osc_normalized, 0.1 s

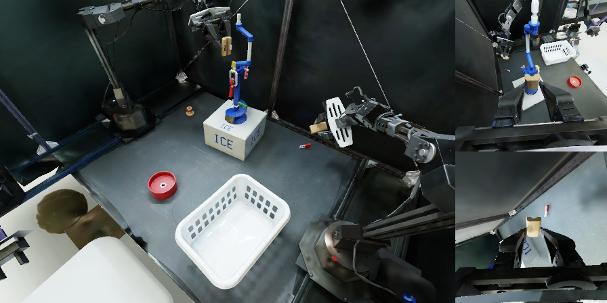R 311 -244 152, 45 49 -75, -39 -65 -66, 29. L 232 112 370, -24 -80 -54, -96 29 1, 29. Camera -345 -354 654, 54 42 -73, 62 -79 0

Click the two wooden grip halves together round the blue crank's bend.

[-0.019, 0.034, 0.045, -0.018, -0.063, 0.077, 1.00, -0.012, -0.063, 0.015, -0.005, -0.003, 0.002, 0.99]
